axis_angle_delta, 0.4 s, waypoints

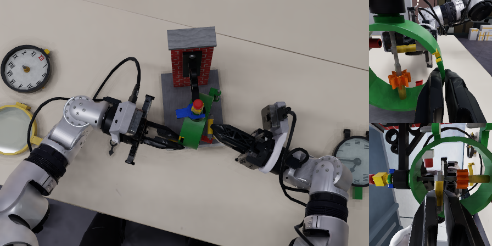R 293 -57 108, 25 95 16, -5 18 -98, 8. L 261 1 97, -14 -99 1, -99 14 0, 5. Camera 142 -30 848, 20 4 -98, 18 -98 0

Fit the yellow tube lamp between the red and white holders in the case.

right position: 0.0 0.1 0.5; rotation: 0.75 -0.43 0.50 1.3; gripper: 0.0
left position: 0.0 0.1 0.0; rotation: 0.67 0.63 0.40 0.3; gripper: 0.0
